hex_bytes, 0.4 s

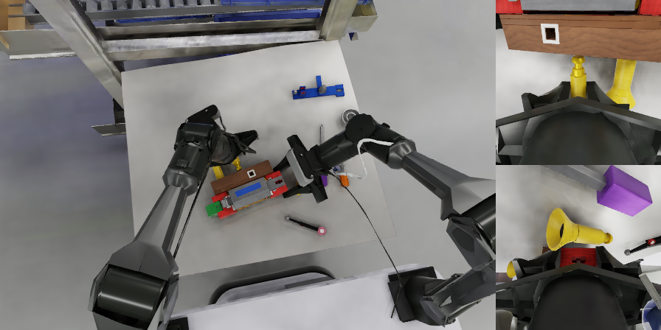R 89 728 166, -66 70 -28, 38 -1 -93, 50. L -31 722 231, 21 96 19, -88 27 -38, 18. Camera 750, 1 96 27, 100 -1 0

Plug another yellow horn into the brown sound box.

800800800800800800E8B7FD8117FC800800800FFF
